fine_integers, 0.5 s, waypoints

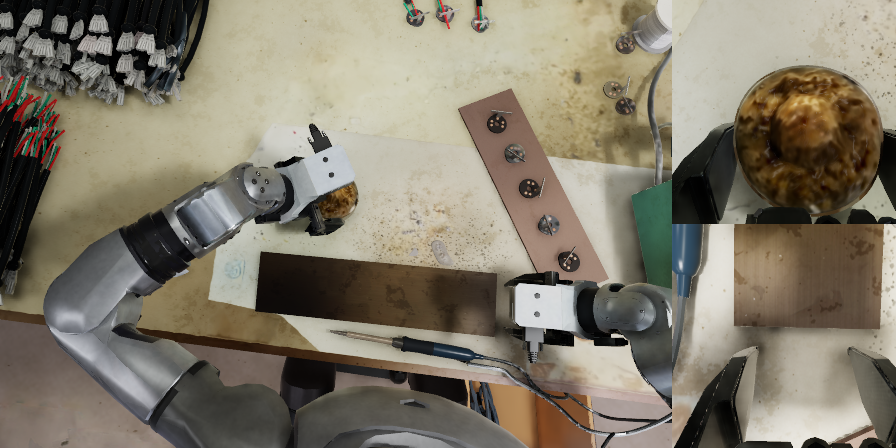R 165 -157 12, -3 44 -90, 100 6 0, 54. L 281 104 24, 25 -51 -82, -90 -45 1, 71. Camera 132 68 610, 19 4 -98, 14 -99 -1
16527,-15744,1211,-19051,-20194,-4340,5359,28112,10444,2362,23215,-14341,7158,7149

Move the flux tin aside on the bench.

16396,-15809,790,-19289,-19973,-4266,5244,36541,11951,3225,23506,-13388,7762,6054
